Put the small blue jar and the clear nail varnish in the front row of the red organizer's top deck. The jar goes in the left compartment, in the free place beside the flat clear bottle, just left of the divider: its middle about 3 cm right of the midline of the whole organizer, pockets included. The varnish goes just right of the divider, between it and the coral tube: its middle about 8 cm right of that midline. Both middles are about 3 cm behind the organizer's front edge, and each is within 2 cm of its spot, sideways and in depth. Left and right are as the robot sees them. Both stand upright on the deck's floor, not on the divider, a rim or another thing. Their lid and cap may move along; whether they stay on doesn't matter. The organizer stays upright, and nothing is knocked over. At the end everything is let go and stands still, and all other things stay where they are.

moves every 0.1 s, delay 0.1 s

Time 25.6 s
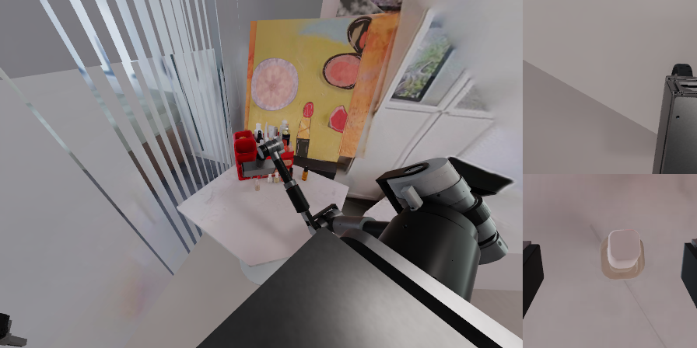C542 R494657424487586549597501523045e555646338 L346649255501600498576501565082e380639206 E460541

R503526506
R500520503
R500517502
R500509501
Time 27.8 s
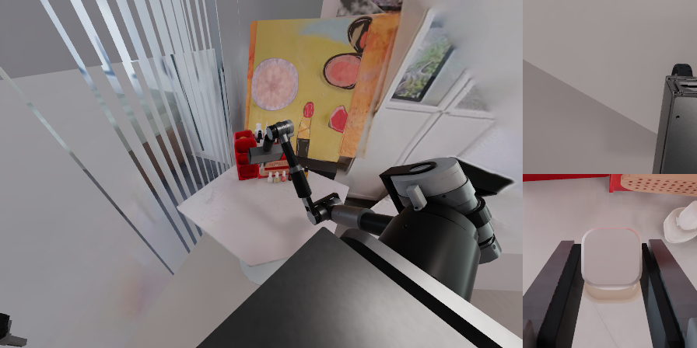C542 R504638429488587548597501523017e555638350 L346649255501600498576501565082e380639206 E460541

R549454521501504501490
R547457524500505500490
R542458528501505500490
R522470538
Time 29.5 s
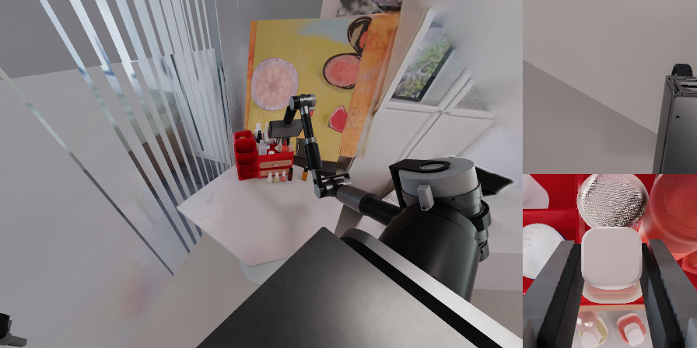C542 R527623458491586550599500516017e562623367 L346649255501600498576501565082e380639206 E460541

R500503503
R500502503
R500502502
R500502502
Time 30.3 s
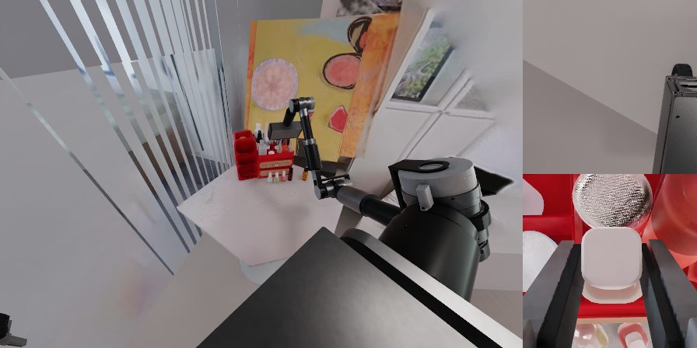C542 R527627460491586550599501516017e563625367 L346649255501600498576501565082e380639206 E460541

R500513499
R500514499
R500512499
R500510499
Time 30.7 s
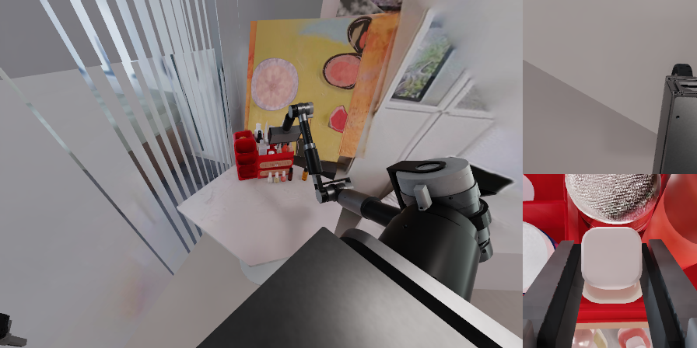C542 R527632460492586550599500516017e564627364 L346649255501600498576501565082e380639206 E460541

R500507500
R501504500
hold
hold
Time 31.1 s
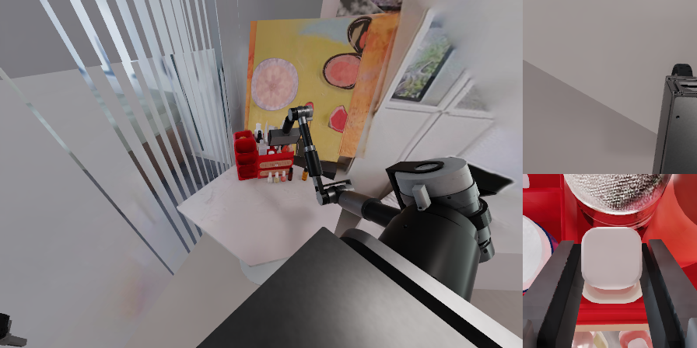C542 R527635460491586550599501516017e564629363 L346649255501600498576501565082e380639206 E460541

hold
hold
R500500500500500500514
R500500500500500500508
hold
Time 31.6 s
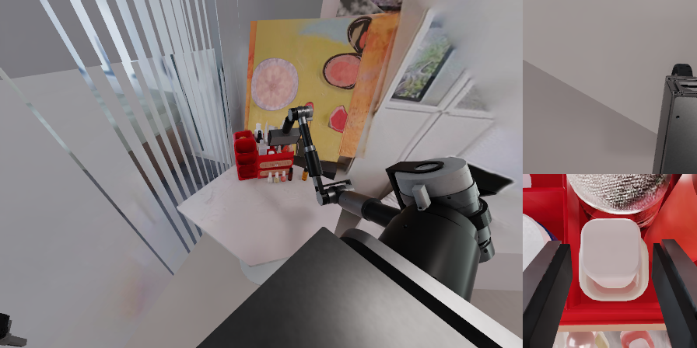C542 R527635460491586550599501516027e564629363 L346649255501600498576501565082e380639206 E460541

hold
hold
hold
hold
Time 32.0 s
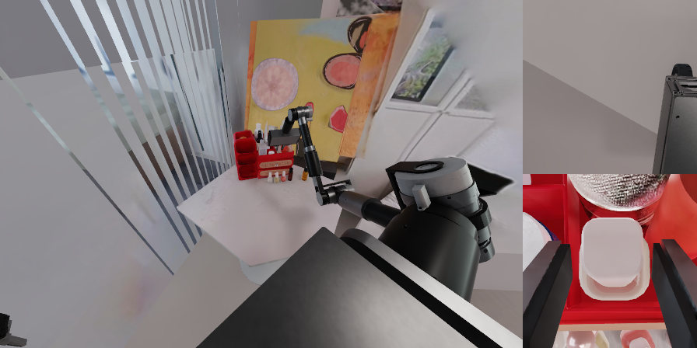C542 R527635460491586550599501516026e564629363 L346649255501600498576501565082e380639206 E460541

R500492495
R501485490
R501478484503500501500
R500473479507500501500
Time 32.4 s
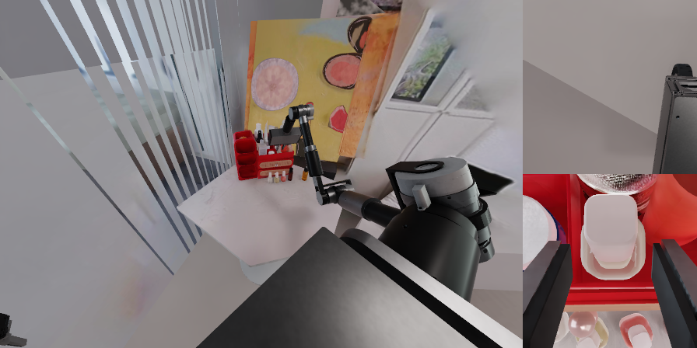C542 R527631457491586550599501516026e565630362 L346649255501600498576501565082e380639206 E460541

R495469472516500502500
R490468467524500504500
R492476472519500503500
R496487480512500501500
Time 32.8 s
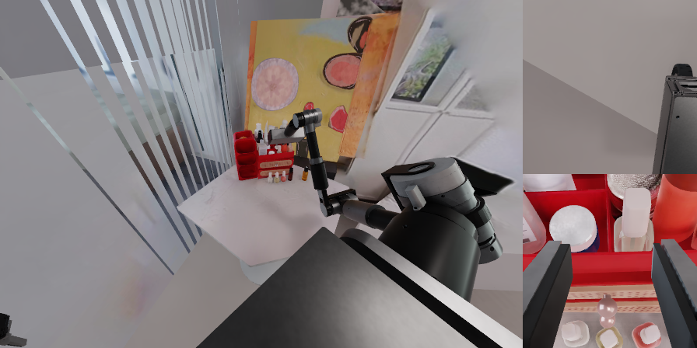C542 R525618445488570570599501516026e568637355 L346649255501600498576501565082e380639206 E460541

R498494491506500501500
R499500498
hold
hold
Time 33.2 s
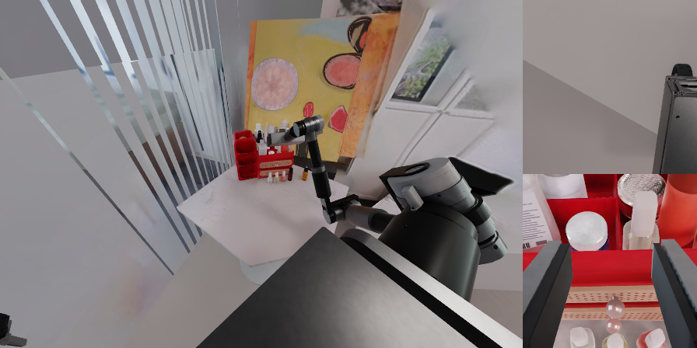C542 R524615441487564576599501516026e570640350 L346649255501600498576501565082e380639206 E460541

hold
hold
hold
hold
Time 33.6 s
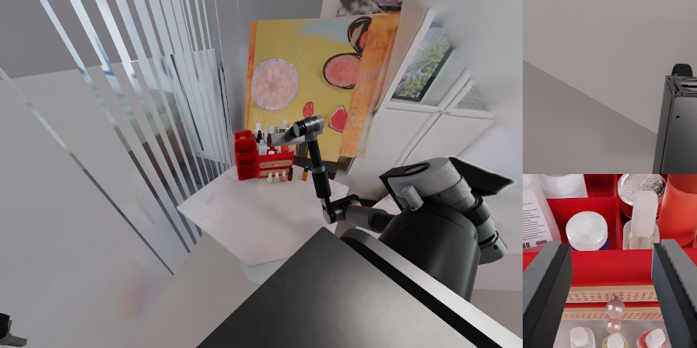C542 R524615441487564576599501516026e570640350 L346649255501600498576501565082e380639206 E460541

hold
hold
hold
hold
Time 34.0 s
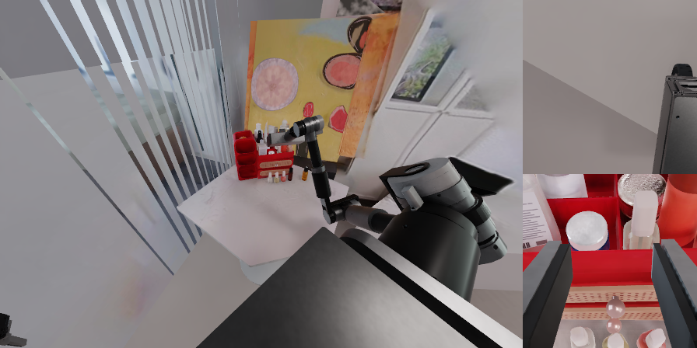C542 R524615441487564576599501516026e570640350 L346649255501600498576501565082e380639206 E460541

hold
hold
hold
hold
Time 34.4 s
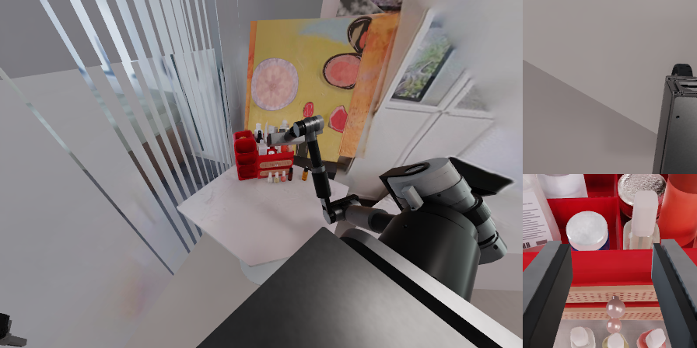C542 R524615441487564576599501516026e570640350 L346649255501600498576501565082e380639206 E460541

done
